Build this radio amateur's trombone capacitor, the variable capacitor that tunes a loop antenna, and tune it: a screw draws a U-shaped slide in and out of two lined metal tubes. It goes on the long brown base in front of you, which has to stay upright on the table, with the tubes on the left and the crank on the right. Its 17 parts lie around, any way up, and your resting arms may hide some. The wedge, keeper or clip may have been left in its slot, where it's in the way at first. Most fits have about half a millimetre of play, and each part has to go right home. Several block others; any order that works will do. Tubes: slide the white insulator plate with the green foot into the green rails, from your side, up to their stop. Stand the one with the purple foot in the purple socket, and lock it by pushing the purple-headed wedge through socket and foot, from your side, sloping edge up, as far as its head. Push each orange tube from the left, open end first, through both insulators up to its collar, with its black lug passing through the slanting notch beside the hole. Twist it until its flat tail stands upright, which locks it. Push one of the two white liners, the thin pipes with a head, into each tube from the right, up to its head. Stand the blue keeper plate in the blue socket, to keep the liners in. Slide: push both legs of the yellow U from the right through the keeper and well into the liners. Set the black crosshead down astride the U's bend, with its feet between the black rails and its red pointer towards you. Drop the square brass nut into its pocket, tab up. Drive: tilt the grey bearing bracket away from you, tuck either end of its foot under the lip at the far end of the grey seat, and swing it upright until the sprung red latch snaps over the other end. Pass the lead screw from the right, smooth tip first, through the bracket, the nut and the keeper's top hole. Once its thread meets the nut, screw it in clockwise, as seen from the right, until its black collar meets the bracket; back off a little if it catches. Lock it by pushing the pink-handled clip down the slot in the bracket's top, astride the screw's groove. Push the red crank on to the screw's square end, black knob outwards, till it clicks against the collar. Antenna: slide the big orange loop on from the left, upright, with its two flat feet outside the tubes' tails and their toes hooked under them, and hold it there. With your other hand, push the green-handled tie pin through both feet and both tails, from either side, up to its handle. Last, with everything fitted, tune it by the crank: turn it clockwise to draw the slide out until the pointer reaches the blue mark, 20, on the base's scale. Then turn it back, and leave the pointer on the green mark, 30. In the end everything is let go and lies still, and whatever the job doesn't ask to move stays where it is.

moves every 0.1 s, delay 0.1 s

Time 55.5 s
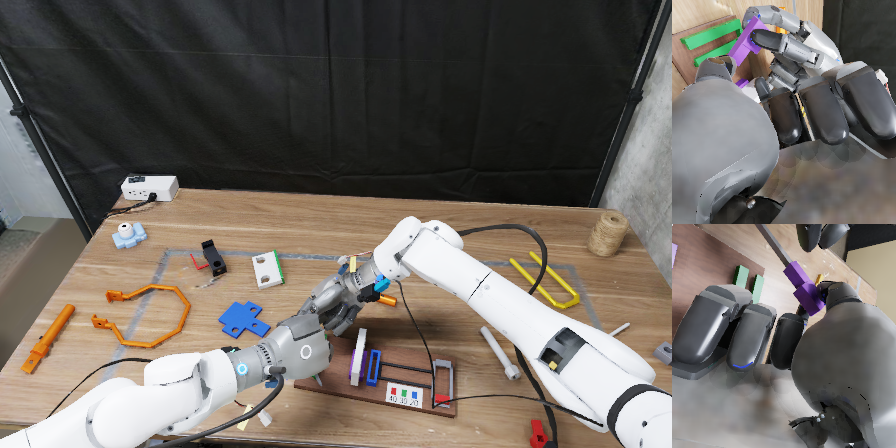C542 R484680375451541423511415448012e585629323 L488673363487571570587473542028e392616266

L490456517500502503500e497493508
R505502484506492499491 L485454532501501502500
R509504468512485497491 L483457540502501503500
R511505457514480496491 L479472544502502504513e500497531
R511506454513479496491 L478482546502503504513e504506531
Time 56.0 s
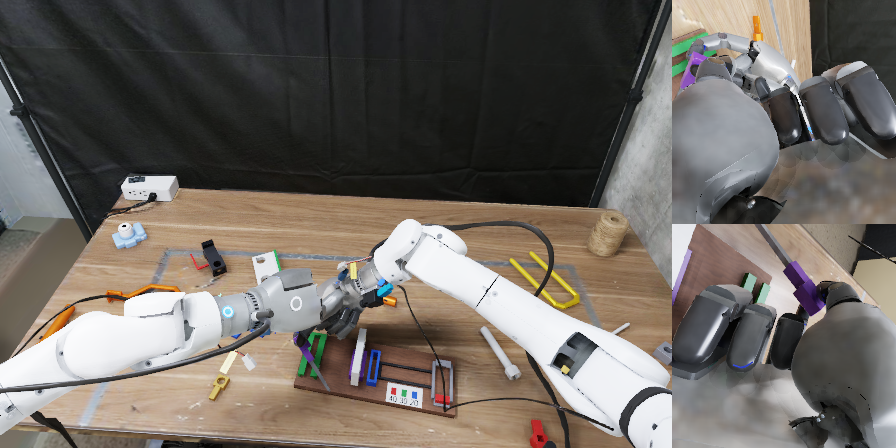C542 R486680369462551423516421440012e589629322 L484657373488572569589477540031e391610273

R511506456513480496491 L479494550501502502521
R511505458514480496491 L478501554501502502516
R511505459516478497491 L476509555501502503523
R512506462518477497491 L477511555500502503516
R512508468518478497491 L481516551500502502521
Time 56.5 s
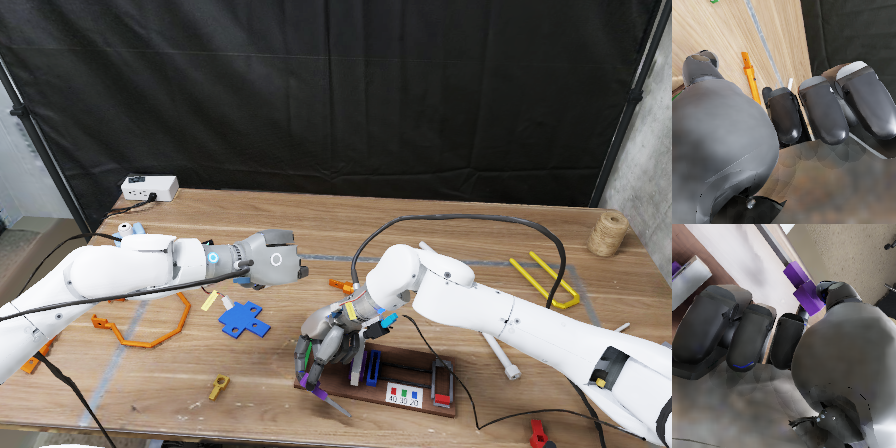C542 R491683348496575434536440429011e599627318 L473660398487571570592483534067e395614290

R511508472518478498491 L483520547500502502515
R509508479516481499491 L486530539500502502508
R508507484514484499491 L487537534499502501500
R507507488513485500491 L490546527
R507506489514485500491 L491550524499500501500
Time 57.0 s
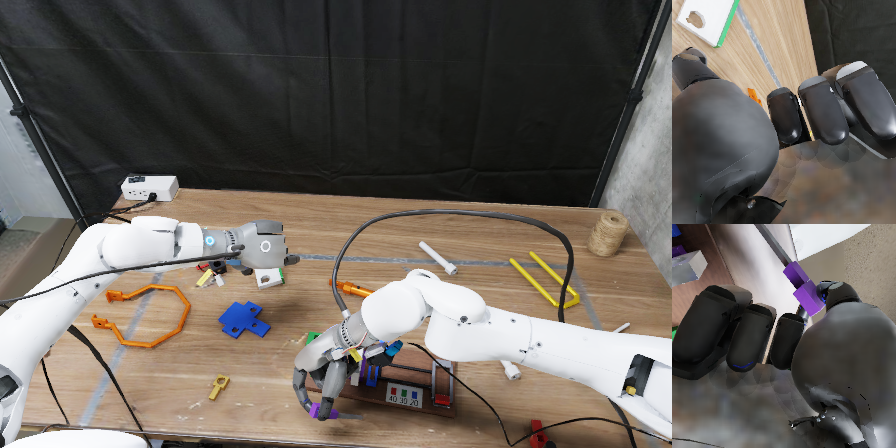C542 R495686339514589457555457429011e606624317 L466673416488569571594486530080e403619303

R507507490514485500491 L493554521499501501500
R507507489514484500491 L493556520498501501500
R507509491515484500491 L496535512
R508509492516483500491 L500512504
R508509492515483500491 L501499502
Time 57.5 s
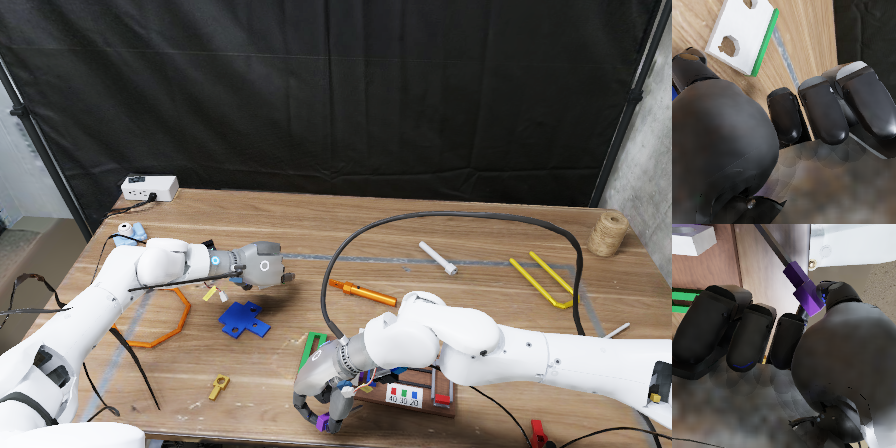C542 R498690336523597492576477439011e611621314 L463694425487570570595488529080e412624311

R508509493515484501491
R507508494514485501491 L500502499
R507509493513486500491 L500502499
R506508494512487500491 L500502499
R506508494511488500491 L500502499
